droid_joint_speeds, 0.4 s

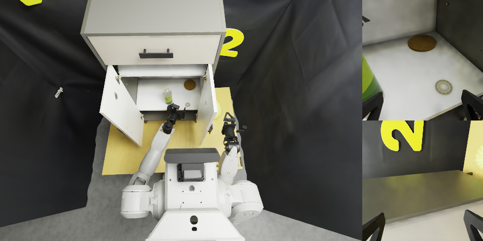R joints 24 9 -9 141 -89 -13 -46, 445 -257 542, 94 -3 -34, -34 -3 -94, 89. L joints -1 17 -25 -106 15 25 -5, 597 45 405, 88 -36 -31, -39 -92 -2, 89. Camera 60 31 1607, 33 0 -94, -2 -100 -1

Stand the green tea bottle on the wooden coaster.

[0.00, 0.00, 0.00, 0.00, 0.00, 0.00, 0.00, 0.00, -0.09, 0.19, 0.21, -0.08, 0.13, -0.12, 0.16, 0.00]
